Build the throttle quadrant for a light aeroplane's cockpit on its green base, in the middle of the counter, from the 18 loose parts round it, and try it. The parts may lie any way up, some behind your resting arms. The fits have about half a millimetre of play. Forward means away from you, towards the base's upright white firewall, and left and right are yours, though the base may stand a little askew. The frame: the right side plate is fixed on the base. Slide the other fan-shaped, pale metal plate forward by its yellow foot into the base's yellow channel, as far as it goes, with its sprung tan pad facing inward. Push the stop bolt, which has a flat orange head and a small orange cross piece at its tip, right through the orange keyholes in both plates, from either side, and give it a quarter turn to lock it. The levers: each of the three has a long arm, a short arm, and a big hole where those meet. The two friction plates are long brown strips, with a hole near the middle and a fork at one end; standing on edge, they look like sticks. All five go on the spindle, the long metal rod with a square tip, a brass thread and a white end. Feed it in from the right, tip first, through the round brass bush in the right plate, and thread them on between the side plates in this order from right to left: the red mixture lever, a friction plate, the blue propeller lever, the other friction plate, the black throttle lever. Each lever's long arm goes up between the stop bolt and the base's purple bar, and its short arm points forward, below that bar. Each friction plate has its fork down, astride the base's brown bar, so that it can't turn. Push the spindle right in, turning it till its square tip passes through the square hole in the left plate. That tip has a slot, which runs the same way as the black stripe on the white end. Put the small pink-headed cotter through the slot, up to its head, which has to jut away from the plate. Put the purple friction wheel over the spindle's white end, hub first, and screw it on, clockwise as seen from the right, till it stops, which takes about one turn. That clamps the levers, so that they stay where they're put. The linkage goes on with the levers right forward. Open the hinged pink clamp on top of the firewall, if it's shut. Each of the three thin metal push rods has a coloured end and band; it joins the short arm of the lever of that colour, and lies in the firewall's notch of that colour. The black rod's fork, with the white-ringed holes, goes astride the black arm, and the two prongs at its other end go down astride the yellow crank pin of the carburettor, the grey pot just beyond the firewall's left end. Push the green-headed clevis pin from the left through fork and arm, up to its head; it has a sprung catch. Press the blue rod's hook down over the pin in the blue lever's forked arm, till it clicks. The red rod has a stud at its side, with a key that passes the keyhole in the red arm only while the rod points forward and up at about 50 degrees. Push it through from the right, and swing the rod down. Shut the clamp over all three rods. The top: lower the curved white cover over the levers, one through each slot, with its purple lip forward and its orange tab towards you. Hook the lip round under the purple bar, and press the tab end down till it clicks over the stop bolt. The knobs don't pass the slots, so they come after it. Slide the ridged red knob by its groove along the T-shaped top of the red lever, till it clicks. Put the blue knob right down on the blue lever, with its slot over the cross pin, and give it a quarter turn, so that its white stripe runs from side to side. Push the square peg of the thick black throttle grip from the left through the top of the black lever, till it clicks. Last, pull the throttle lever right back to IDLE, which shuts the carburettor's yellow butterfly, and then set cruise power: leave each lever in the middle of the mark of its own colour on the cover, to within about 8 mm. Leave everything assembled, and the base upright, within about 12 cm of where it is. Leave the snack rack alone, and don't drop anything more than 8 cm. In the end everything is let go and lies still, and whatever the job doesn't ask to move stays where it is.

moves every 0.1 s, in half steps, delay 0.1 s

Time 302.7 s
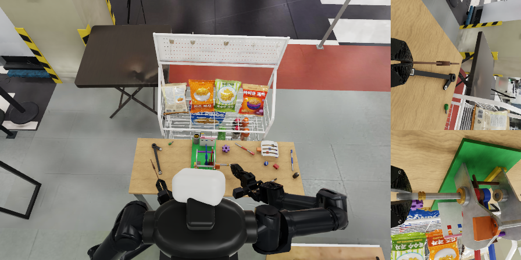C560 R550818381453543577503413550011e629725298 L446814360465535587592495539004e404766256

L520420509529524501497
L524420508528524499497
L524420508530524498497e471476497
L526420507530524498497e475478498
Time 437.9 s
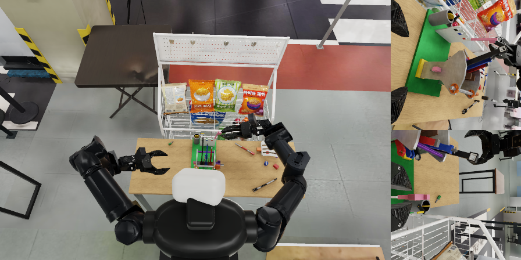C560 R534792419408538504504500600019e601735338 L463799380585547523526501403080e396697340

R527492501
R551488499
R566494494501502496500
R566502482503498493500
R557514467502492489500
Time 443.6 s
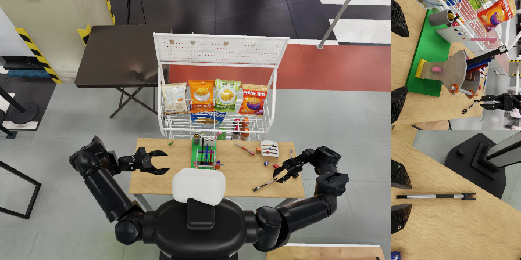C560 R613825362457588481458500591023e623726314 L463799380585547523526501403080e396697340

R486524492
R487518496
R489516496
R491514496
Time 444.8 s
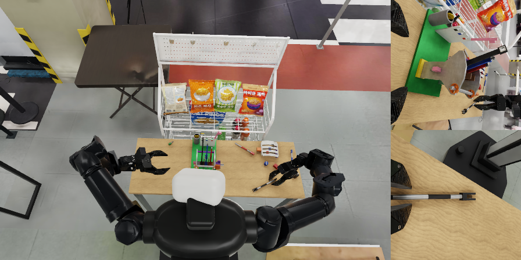C560 R609833360457588480458500591023e623728315 L463799380585547523526501403080e396697340

R500500502500500498477
R498498502500500500484
R502500500500500500494
R502500500500500500494
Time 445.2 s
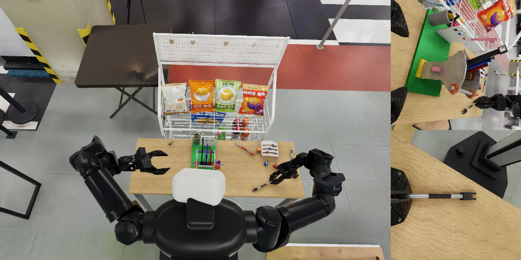C560 R609833360458588480458500591007e623728314 L463799380585547523526501403080e396697340

R500500500500500500494
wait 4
R500468502 L511484496512508498496
R498438502 L525468491526518497500
R479430510509502506494 L529462491530522497492
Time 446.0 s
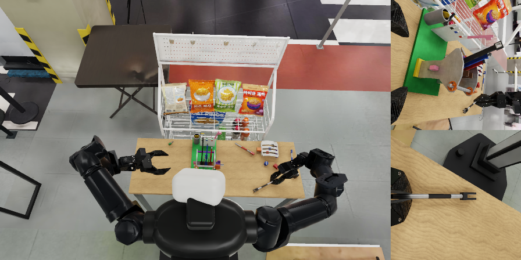C560 R610829360458588479458501591007e624726312 L465797379587544523522507403079e396697340

R460436514515500514494 L529462491530522495493
R446448514519500517494 L527464493530520495491
R436456518524502520494 L525468493528518497494
R451468509515500516494 L517476495518512497500
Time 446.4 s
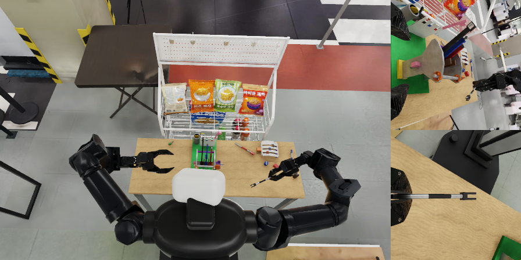C560 R600816363448585493461484591007e629718303 L472789376591537517506529405069e395697340

R453470509515500516494 L518474497520514496494
R442464515522500520494 L521470494524516498494
R454470506517500515494 L520474496520512496500
R452470507517500515494 L520474496520514496493
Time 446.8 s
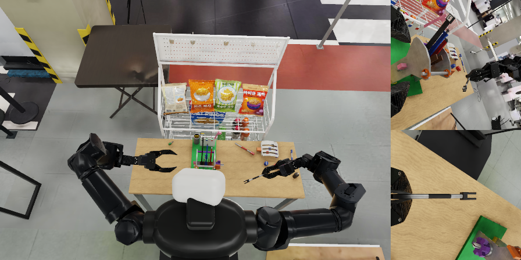C560 R591811365439579502464470588007e631716299 L475784375593533513498541409064e394697339

R443464513522502518494 L521472494524516498495
R452470507517500515494 L520476498520512498500
R452470505515500516494 L520472496520514496494
R443464511520502519494 L523468492524518496495
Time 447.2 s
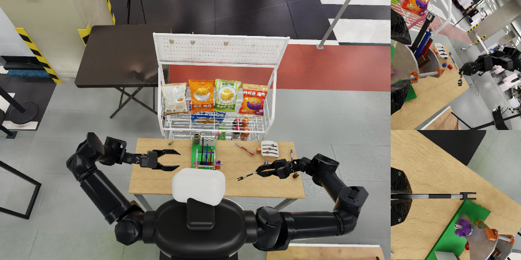C560 R581805367431571513469455584007e631714295 L479779374595530508490554416059e393696338

R454472506517500515494 L518474497520512496500
R454472504517500515494 L518474499520512496493
R445466508520500519494 L523470494524516496494
R452472503515500516494 L520472496520514496500
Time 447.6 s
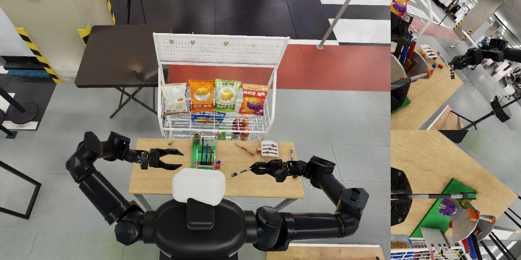C560 R571798370423559524477439576007e632713293 L483774372596527502483566427053e393696338

R452472505515500516494 L518474497520514498494
R445466510520502519494 L521470494526516497495
R452472507517500515494 L520472496522512496500
R452474505515500516494 L519472494520514496494
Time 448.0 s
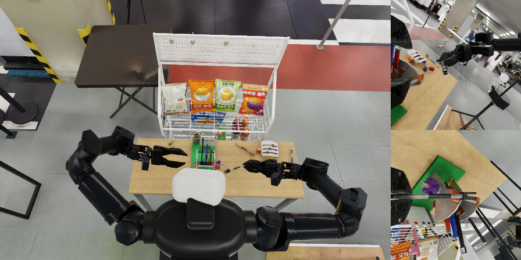C560 R560792372417545532486427567007e632713293 L487768371597526495477577441047e393695337

R445466510520502519493 L521470494524516496495
R450474505515500514493 L520472496520512496500
R450474505515500516493 L520472496520514496493
R443466509522502518493 L523468492524518498494
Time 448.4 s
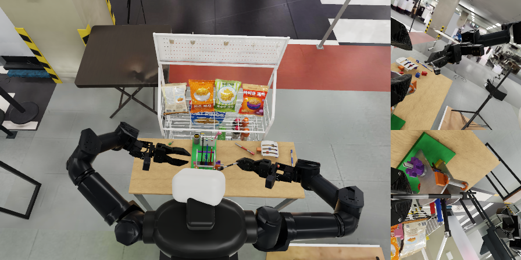C560 R551786374413531538496418557008e632714294 L491763369596524489473585455042e393694337

R452474503515500516493 L519474494520514498500
R452470505515500516493 L519474494520514496494
R445466510522502518493 L523472492524516496495
R450472503515500516493 L521474494520512496500
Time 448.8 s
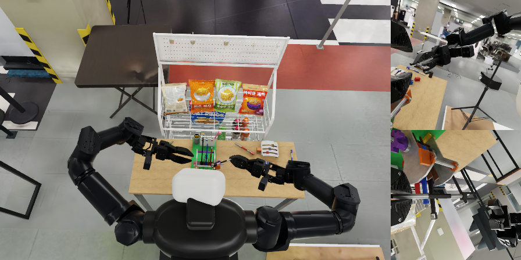C560 R540779376411514543507411545008e631717297 L495758368595525482471592472036e394692338

R452476505515500514493 L509486496508506499500
R453470509519500515493 L502496500
R450472503515498516493
R474484505508500509493e494502523
